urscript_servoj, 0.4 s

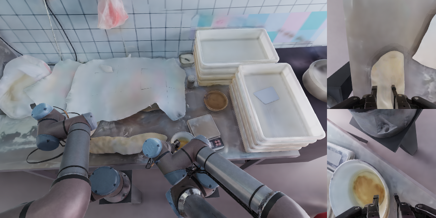R joints 124 -123 155 -122 -113 -1, 152 -89 77, 23 -33 -92, -54 74 -40, 26. L joints 108 -109 139 -110 -103 111, 222 373 108, -9 -27 -96, 100 -3 -8, 25. Camera -143 -32 1041, 50 -1 -86, -5 -100 -1
servoj([2.1614, -2.1409, 2.7030, -2.1309, -1.9756, -0.0201]) # right
rq_move(178) # right
servoj([1.8807, -1.8995, 2.4226, -1.9234, -1.7987, 1.9343]) # left
rq_move(182) # left

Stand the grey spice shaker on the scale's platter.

servoj([2.2300, -2.1802, 2.6288, -1.9929, -1.9803, 0.0550]) # right
rq_move(62) # right
rq_move(184) # left
